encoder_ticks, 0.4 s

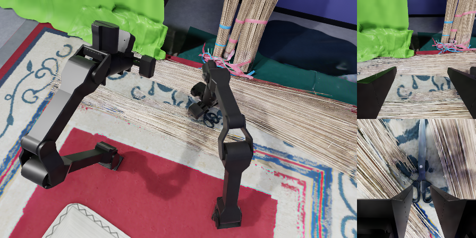R joints 30 131 113 -73 0 -34, 380 -30 66, -2 -1 -100, 90 -44 -1, 29. L joints 1 69 74 -44 0 -1, 353 253 303, 78 0 -62, 2 -100 2, 86. Camera 28 -47 795, 32 14 -93, 41 -91 0
2394,3538,3337,1212,2048,1664,29,2055,2838,2894,1552,2052,2037,86

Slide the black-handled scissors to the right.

2398,3572,3367,1199,2052,1645,27,2055,2838,2894,1552,2052,2037,86
